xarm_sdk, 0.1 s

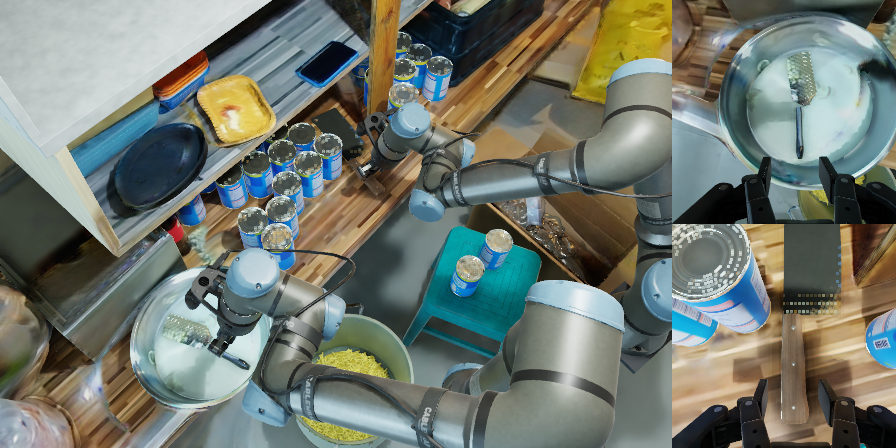R 676 -65 58, 34 2 -94, -3 -100 -3, 52. L 462 477 189, 19 23 -95, 44 -89 -12, 50. Camera 26 530 1263, 41 -30 -86, -60 -80 0
right.set_servo_cartesian([675.6, -65.1, 57.9, -178.0, -19.8, -2.5])
right.set_gripper_position(505)
left.set_servo_cartesian([462.2, 476.7, 189.4, -172.7, -15.9, 24.4])
left.set_gripper_position(483)

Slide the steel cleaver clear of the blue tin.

right.set_servo_cartesian([677.6, -65.5, 53.6, -178.1, -19.8, -2.6])
right.set_gripper_position(507)
left.set_servo_cartesian([462.2, 476.7, 189.6, -172.7, -15.9, 24.4])
left.set_gripper_position(481)
